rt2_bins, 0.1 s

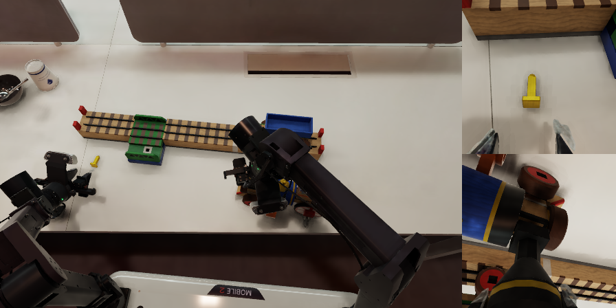R 312 -33 172, 25 7 -97, -25 97 0, 46. L 317 464 50, 77 -10 -63, -12 -99 1, 41. Camera 15 5 878, 43 4 -90, 8 -100 0

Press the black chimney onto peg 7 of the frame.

0 126 128 123 126 132 129 255 128 128 128 128 128 128 133
